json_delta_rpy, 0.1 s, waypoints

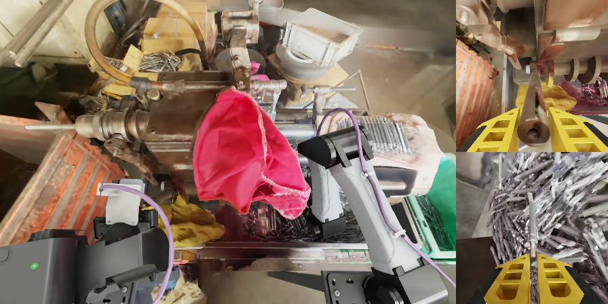R 309 -221 -221, 69 13 -71, -51 -61 -61, 4. L 149 191 82, 67 3 -74, -2 -100 -6, 26. Camera 48 1 539, 48 1 -88, 1 -100 -1

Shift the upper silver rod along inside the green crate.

{"right": {"position": {"x": -12.9, "y": 36.6, "z": 0.4}, "rotation": {"roll": 5.9, "pitch": 1.4, "yaw": 13.0}, "grip": 0.00}, "left": {"position": {"x": 0.1, "y": 0.0, "z": -0.2}, "rotation": {"roll": -0.5, "pitch": -0.4, "yaw": 0.4}, "grip": 0.00}}
